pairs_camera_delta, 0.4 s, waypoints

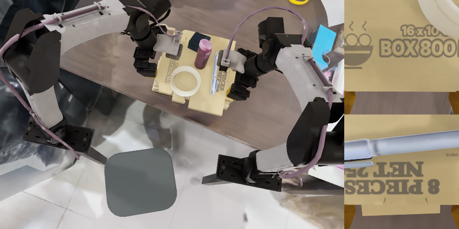R 188 -114 842, -43 18 89, 23 -93 30, 94. L -45 -176 841, 28 34 89, -22 93 -29, 94. Camera 867, 6 -28 -96

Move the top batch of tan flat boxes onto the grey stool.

R: position x=-30 y=+0 z=-23 rotation rx=+1.2 ry=-7.7 rz=-0.4 | L: position x=+20 y=+18 z=-26 rotation rx=-2.9 ry=+6.0 rz=+1.0
